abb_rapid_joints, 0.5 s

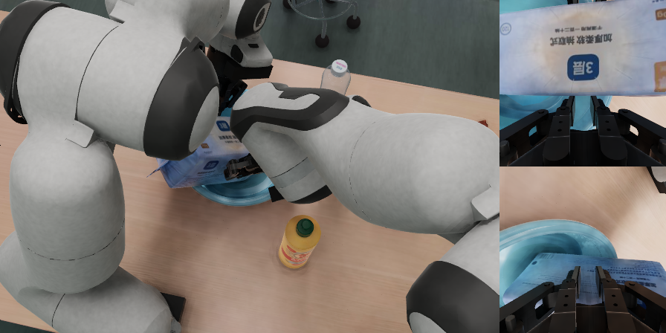R joints 24 1 23 -151 83 154 73, 297 112 134, -6 58 -81, -52 68 52, 20. L joints -21 19 11 -121 1 103 81, 404 195 127, -58 18 -80, -53 66 53, 20. Camera -59 11 1061, 37 8 -92, 21 -98 0
T_ROB_R: MoveAbsJ [23.8,1.1,23.0,-150.6,83.1,154.2,72.8], vmax, fine, tool0;
T_ROB_R: g_MoveTo 19.6;
T_ROB_L: MoveAbsJ [-20.6,19.4,10.5,-121.4,1.3,103.4,80.5], vmax, fine, tool0;
T_ROB_L: g_MoveTo 19.7;

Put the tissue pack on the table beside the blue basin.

T_ROB_R: MoveAbsJ [23.7,5.0,22.9,-147.7,81.9,155.0,73.1], vmax, fine, tool0;
T_ROB_L: MoveAbsJ [-20.6,18.4,10.0,-123.9,1.1,105.3,81.3], vmax, fine, tool0;
